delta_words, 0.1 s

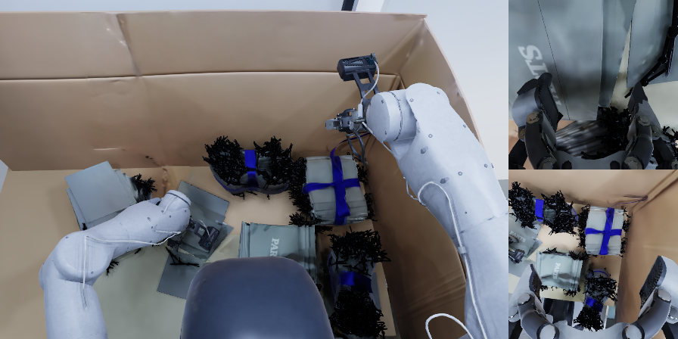R 220 680 485, -9 83 55, 98 -2 18, 120. L -234 1196 387, -4 100 3, -42 1 -91, 81. Camera 1226, 0 88 47, 100 0 0

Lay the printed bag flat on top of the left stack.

R right 0 open 1 L down 7 near 1 tipaway 0 close 1
